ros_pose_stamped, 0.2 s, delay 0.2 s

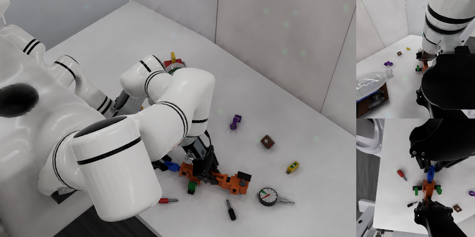R 342 -125 40, 22 -45 -87, 90 44 0, 19. L 287 -11 40, 31 -64 -70, -90 -43 -1, 15. Camera -194 -531 1012, 47 46 -75, 70 -71 0
right_pose: {position: {x: 0.3416, y: -0.1249, z: 0.0399}, orientation: {x: 0.513, y: 0.819, z: -0.138, w: 0.219}}
right_gripper: {position: 0.0190}
left_pose: {position: {x: 0.2867, y: -0.0111, z: 0.0401}, orientation: {x: 0.781, y: -0.493, z: 0.328, w: 0.201}}
left_gripper: {position: 0.0148}

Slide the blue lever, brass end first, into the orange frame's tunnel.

right_pose: {position: {x: 0.3414, y: -0.1252, z: 0.0399}, orientation: {x: 0.512, y: 0.819, z: -0.137, w: 0.218}}
right_gripper: {position: 0.0324}
left_pose: {position: {x: 0.2860, y: -0.0121, z: 0.0399}, orientation: {x: 0.784, y: -0.488, z: 0.326, w: 0.202}}
left_gripper: {position: 0.0000}
